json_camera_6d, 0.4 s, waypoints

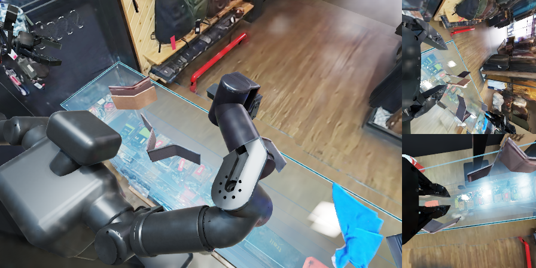R 120 22 861, 0 54 84, 71 -60 38, 25. L -570 -328 960, 76 12 63, 31 79 -52, 103. Camera 890, 0 -54 -84
{"right": {"position": [0.120, 0.022, 0.861], "rotation": [-0.705, -0.596, 0.383, 0.709, -0.596, 0.377], "gripper": 0.025}, "left": {"position": [-0.570, -0.328, 0.960], "rotation": [0.567, -0.596, -0.568, 0.309, 0.794, -0.524], "gripper": 0.103}}

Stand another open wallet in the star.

{"right": {"position": [0.285, 0.029, 0.871], "rotation": [-0.441, -0.759, 0.479, 0.897, -0.368, 0.244], "gripper": 0.026}, "left": {"position": [-0.570, -0.328, 0.960], "rotation": [0.567, -0.596, -0.568, 0.309, 0.794, -0.524], "gripper": 0.103}}
